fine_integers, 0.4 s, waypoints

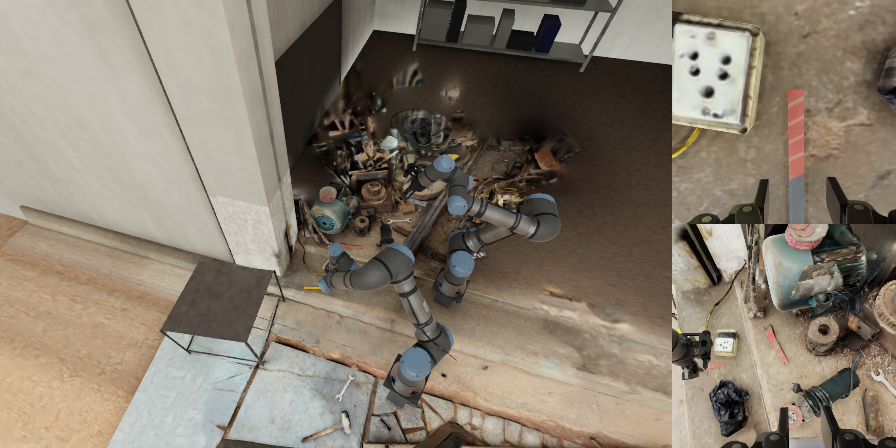R 377 -337 723, 48 1 -88, -2 -100 -2, 26. L 566 -28 195, 0 0 -100, -100 -10 0, 43. Camera 35 817 1882, 34 -55 -76, -85 -53 0
37677,-33652,72323,-30307,301,-7748,2583,56639,-2822,19486,23247,-21107,-27,4319

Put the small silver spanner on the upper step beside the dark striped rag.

37678,-33650,72325,-30306,300,-7748,2603,56414,10653,17824,26819,-15433,-735,4363
